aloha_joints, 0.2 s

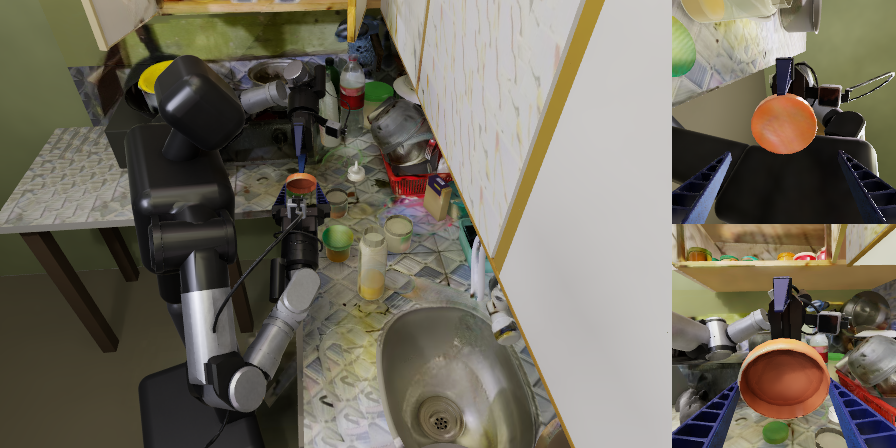R joints 2 -50 23 -136 26 -27 -21, 272 -4 259, 32 88 34, 94 -35 0, 79. L joints -52 59 -18 -96 137 87 62, 292 54 282, -32 -88 -34, -12 -32 94, 103. Camera 14 -867 986, 27 67 -69, 92 -38 -1
[-0.914, 1.022, -0.321, -1.679, 2.390, 1.519, 1.085, 1.00, 0.041, -0.874, 0.405, -2.367, 0.452, -0.472, -0.374, 0.77]

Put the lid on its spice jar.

[-0.909, 0.979, -0.367, -1.757, 2.337, 1.424, 1.051, 1.00, 0.041, -0.874, 0.405, -2.367, 0.452, -0.472, -0.374, 0.37]
